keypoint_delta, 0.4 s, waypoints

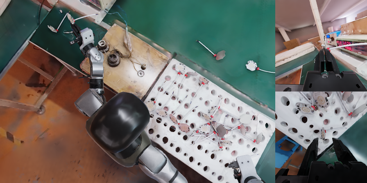R 402 873 -156, 14 96 24, 95 -20 23, 36. L -271 832 436, -56 -17 81, 76 28 59, 2. Camera 987, 0 98 17, 100 0 0

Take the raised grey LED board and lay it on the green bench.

R503503485506504481513499486 L461513519453572463463577465
